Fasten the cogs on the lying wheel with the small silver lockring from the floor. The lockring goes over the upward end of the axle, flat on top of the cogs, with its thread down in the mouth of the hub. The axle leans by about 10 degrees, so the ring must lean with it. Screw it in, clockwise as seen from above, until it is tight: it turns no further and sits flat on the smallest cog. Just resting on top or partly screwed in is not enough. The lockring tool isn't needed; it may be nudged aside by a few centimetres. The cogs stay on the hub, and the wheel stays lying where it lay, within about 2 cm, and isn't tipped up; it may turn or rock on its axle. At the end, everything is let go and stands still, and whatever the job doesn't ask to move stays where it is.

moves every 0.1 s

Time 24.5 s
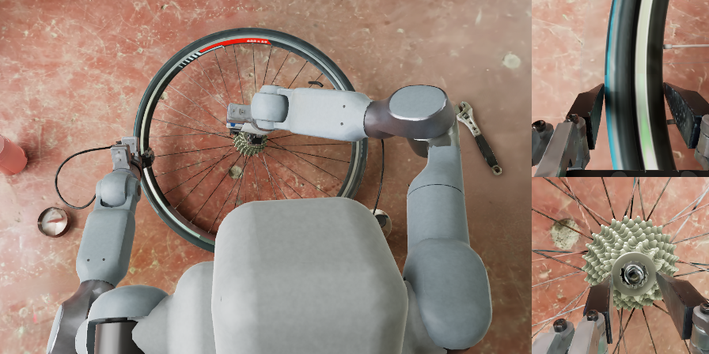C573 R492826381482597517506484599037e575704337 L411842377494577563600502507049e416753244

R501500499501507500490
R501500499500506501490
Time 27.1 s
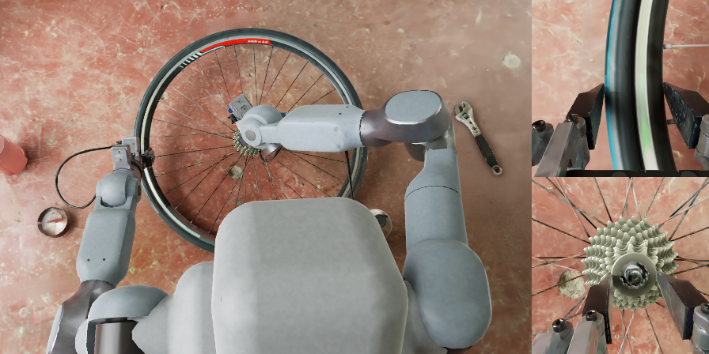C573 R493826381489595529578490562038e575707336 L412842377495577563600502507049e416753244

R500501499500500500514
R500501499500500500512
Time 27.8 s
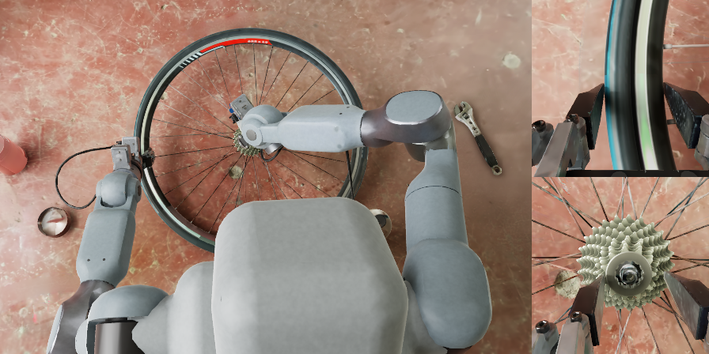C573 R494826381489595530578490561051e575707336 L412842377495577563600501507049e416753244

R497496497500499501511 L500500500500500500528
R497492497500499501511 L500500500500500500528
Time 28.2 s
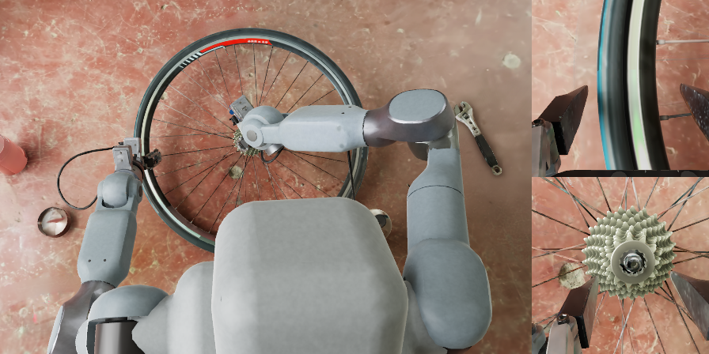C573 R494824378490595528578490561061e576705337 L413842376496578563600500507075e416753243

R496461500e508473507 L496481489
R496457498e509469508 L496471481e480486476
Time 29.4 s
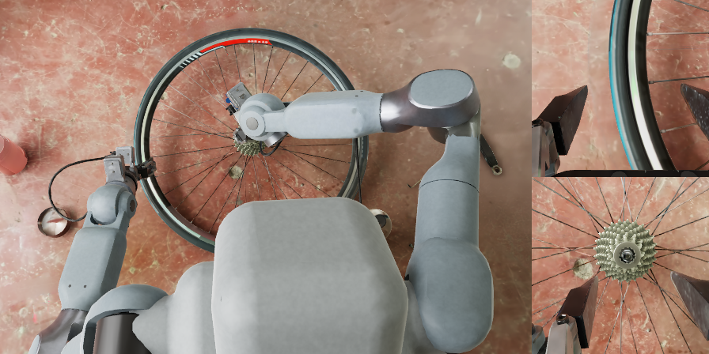C573 R493804376489595529578490562061e581693339 L413827364495578563600501507075e408746230

R499498501 L499499501
hold
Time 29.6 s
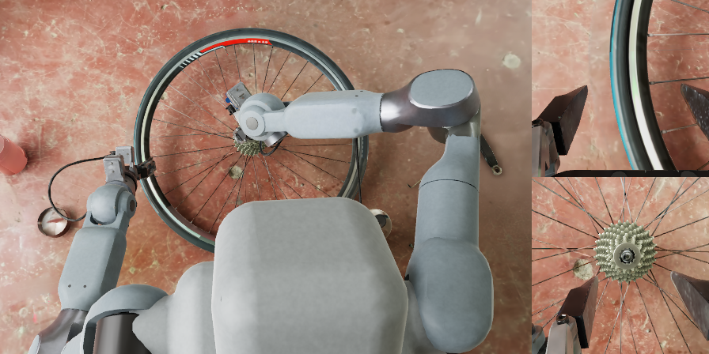C573 R493803376489595529578490562061e581693339 L413827364495578563600501507075e408746230

hold
hold
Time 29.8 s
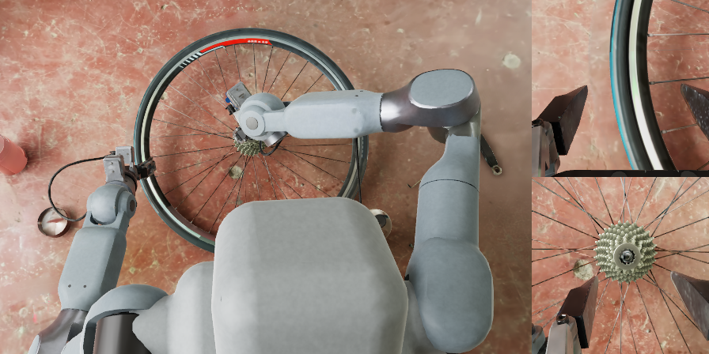C573 R493803376489595529578490562061e581693339 L413827364495578563600501507075e408746230

hold
hold
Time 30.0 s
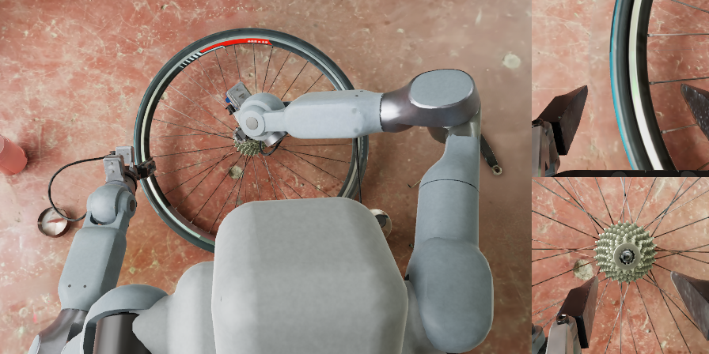C573 R493803376489595529578490562061e581693339 L413827364495578563600501507075e408746230

hold
hold
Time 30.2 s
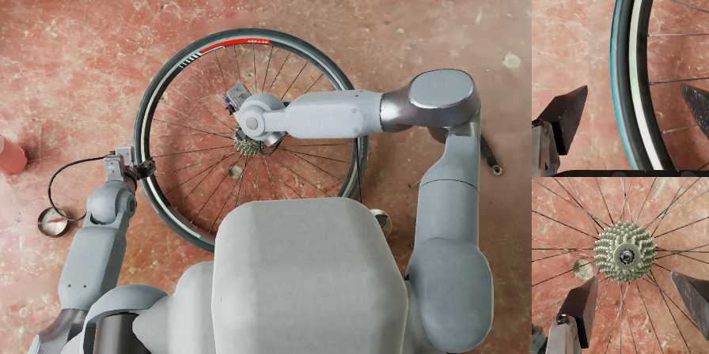C573 R493803376489595529578490562061e581693339 L413827364495578563600501507075e408746230

hold
hold
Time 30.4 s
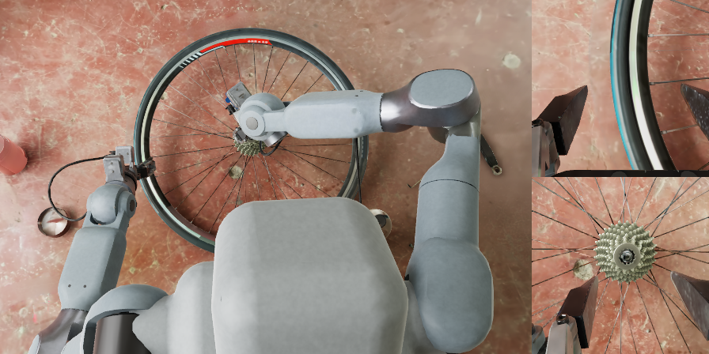C573 R493803376489595529578490562061e581693339 L413827365495577563600501507075e408746230

hold
hold
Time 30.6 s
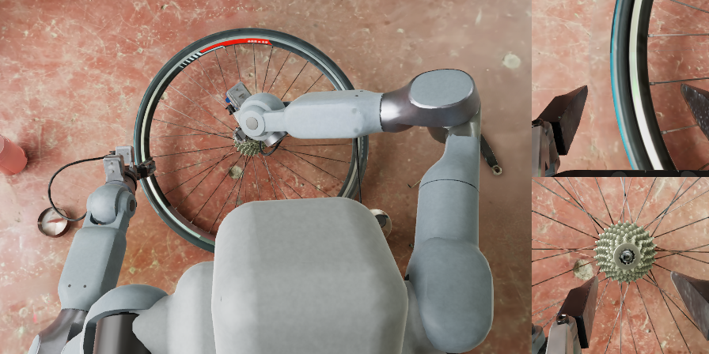C573 R493803376489595529578490562061e581693339 L413827365495577563600501507075e408746230

hold
hold
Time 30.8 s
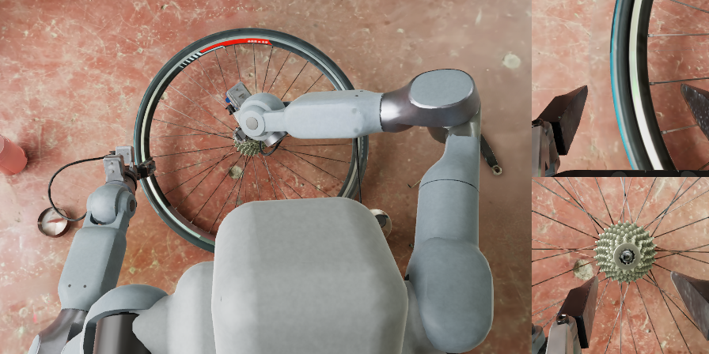C573 R493803376489595529578490562061e581693339 L413827365495577563600501507075e408746230

done
